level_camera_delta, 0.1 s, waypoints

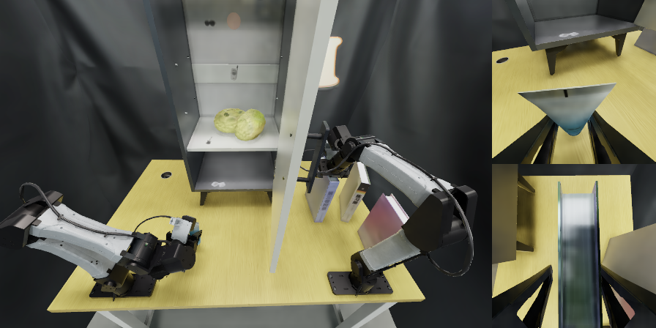R 326 502 575, 0 87 49, 100 0 1, 68. L -186 610 383, 28 41 87, 95 3 -32, 43. Camera 723, 0 61 79, 100 0 0

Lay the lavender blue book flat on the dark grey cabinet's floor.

R500499500501500500501 L527438524501501505496
